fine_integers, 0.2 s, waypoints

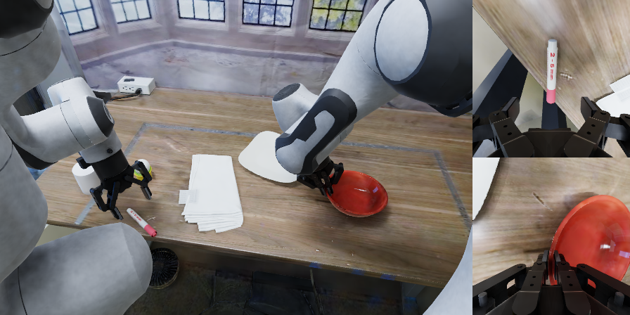R 497 -150 49, -1 -44 -90, 2 -90 44, 6. L 334 342 77, -20 -33 -92, 85 -53 1, 78. Camera -120 -2 703, 73 13 -67, 17 -99 0
49651,-15047,4885,26907,288,-162,626,33401,34173,7718,25345,14066,-5087,7768

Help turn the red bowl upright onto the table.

50461,-14910,4532,26839,1,20,0,34385,34967,7555,25749,14163,-4550,7765
